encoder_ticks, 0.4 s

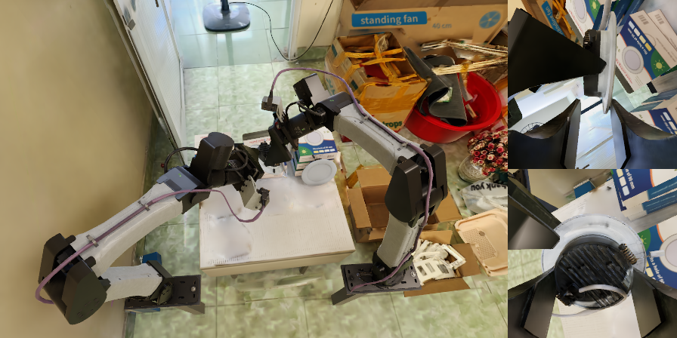R joints 26 106 94 -47 -52 -22, 317 -15 210, -6 85 -53, 87 -21 -44, 75. L joints -43 73 57 -18 13 99, 291 31 239, 43 -72 -55, -28 48 -84, 31. Camera -131 41 896, 51 -1 -86, -6 -100 -2
2350,3256,3115,1517,1460,1801,75,1559,2881,2698,1838,2199,3180,31

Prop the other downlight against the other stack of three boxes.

2347,3256,3115,1517,1460,1802,34,1563,2867,2667,1855,2207,3186,0
